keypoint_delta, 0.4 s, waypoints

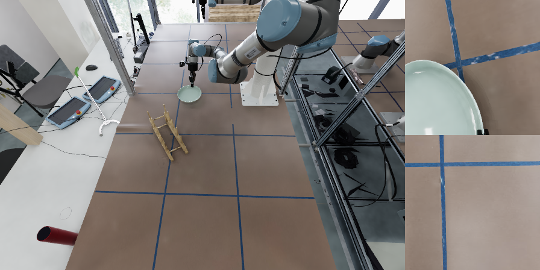R -14 821 1999, 6 100 3, 3 -4 100, 88. L -113 968 1164, -9 91 -41, 19 42 89, 3. Camera 1013, -3 82 58, 100 3 0

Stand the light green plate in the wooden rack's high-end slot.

L462346442499497496500501504
